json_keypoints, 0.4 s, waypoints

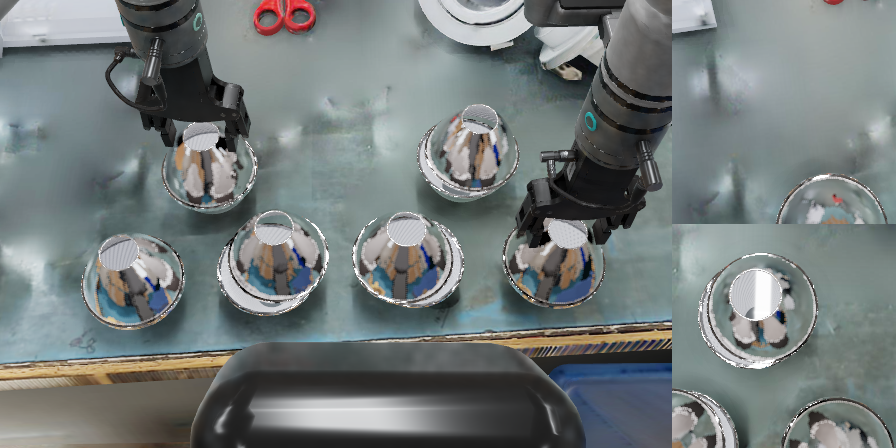R 323 -188 116, 0 0 -100, 5 -100 0, 52. L 423 128 117, 6 -1 -100, -10 -99 0, 53. Camera -8 3 731, 48 0 -88, 0 -100 -1
{"right": {"points": [322.9, -187.6, 236.3, 321.3, -151.7, 116.3, 324.6, -223.8, 116.3]}, "left": {"points": [415.8, 129.4, 236.9, 419.5, 92.2, 117.2, 427.1, 164.6, 117.0]}}

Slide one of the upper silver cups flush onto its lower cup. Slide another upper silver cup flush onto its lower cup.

{"right": {"points": [326.6, -183.5, 261.3, 326.2, -146.3, 141.5, 329.8, -219.2, 141.1]}, "left": {"points": [400.8, 119.0, 266.9, 404.4, 82.2, 147.0, 412.1, 154.7, 147.2]}}
